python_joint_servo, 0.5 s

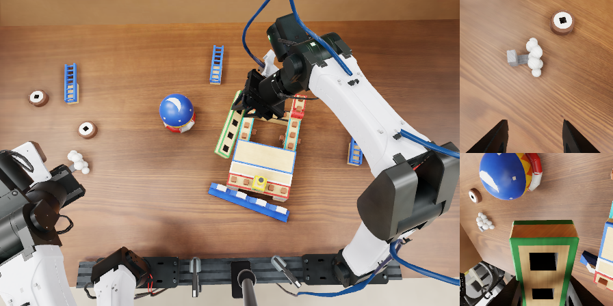R joints 22 111 99 -64 -39 41, 349 -1 192, -6 64 -76, -28 -74 -61, 31. L joints 33 48 47 -53 0 1, 193 377 192, 48 30 -82, 53 -85 0, 37. Camera 61 29 780, 30 -1 -95, -2 -100 0
right.servo_j([0.377, 1.936, 1.724, -1.116, -0.674, 0.723])
right.gripper.move(0.031)
left.servo_j([0.575, 0.843, 0.817, -0.934, 0.000, 0.019])
left.gripper.move(0.037)

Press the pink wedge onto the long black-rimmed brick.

right.servo_j([0.407, 1.976, 1.788, -1.173, -0.661, 0.784])
right.gripper.move(0.000)
